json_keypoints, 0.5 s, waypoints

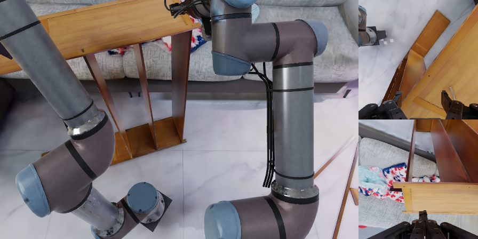R 441 357 1067, 45 62 -65, -81 59 0, 0. L 76 663 1039, 34 0 -94, 7 100 3, 69. Camera -77 60 1479, 43 24 -87, 53 -85 2
{"right": {"points": [387.8, 283.2, 1144.8, 449.5, 351.6, 1067.3, 433.3, 363.4, 1067.3]}, "left": {"points": [34.9, 662.9, 1151.3, 79.2, 707.9, 1039.9, 72.5, 618.8, 1037.1]}}

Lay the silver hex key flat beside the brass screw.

{"right": {"points": [387.8, 283.2, 1144.7, 449.4, 351.6, 1067.2, 433.2, 363.3, 1067.2]}, "left": {"points": [84.9, 729.7, 1122.1, 106.9, 785.6, 1008.8, 138.8, 701.2, 1009.3]}}
